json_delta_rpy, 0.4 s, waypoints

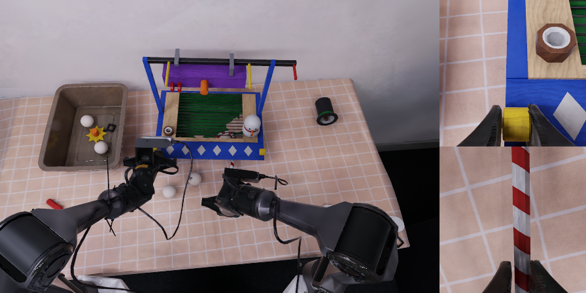R 190 -83 57, 10 -1 -100, -19 -98 -1, 9. L 374 120 81, 76 -7 -64, -9 -100 0, 16. Camera 4 -29 856, 43 -5 -90, -8 -100 2

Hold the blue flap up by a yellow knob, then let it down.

{"right": {"position": {"x": -47.3, "y": 14.6, "z": 0.6}, "rotation": {"roll": -0.5, "pitch": 0.2, "yaw": -0.7}, "grip": 0.00}, "left": {"position": {"x": 0.1, "y": 0.0, "z": 0.2}, "grip": 0.12}}
